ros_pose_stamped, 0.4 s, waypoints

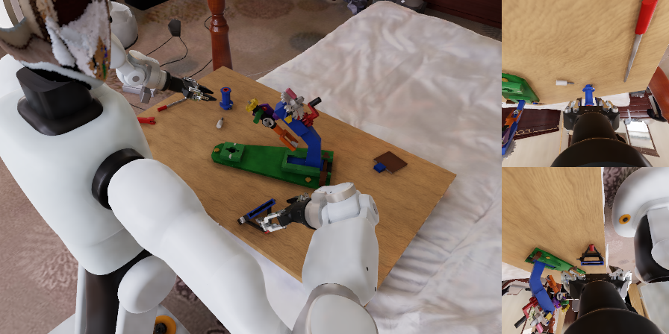R 321 -195 202, 11 74 -66, -99 15 0, 100. L 592 328 166, 77 -40 -51, 46 89 1, 43. Camera -198 -616 1003, 52 49 -70, 69 -72 0
right_pose: {position: {x: 0.3209, y: -0.1954, z: 0.2017}, orientation: {x: -0.595, y: 0.692, z: 0.267, w: 0.311}}
right_gripper: {position: 0.1004}
left_pose: {position: {x: 0.5923, y: 0.3276, z: 0.1657}, orientation: {x: 0.208, y: 0.843, z: -0.116, w: 0.482}}
left_gripper: {position: 0.0431}

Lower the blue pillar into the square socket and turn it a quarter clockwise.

right_pose: {position: {x: 0.3207, y: -0.1952, z: 0.2017}, orientation: {x: -0.595, y: 0.692, z: 0.267, w: 0.310}}
right_gripper: {position: 0.1010}
left_pose: {position: {x: 0.6467, y: 0.3035, z: 0.1350}, orientation: {x: 0.205, y: 0.845, z: -0.118, w: 0.480}}
left_gripper: {position: 0.0424}
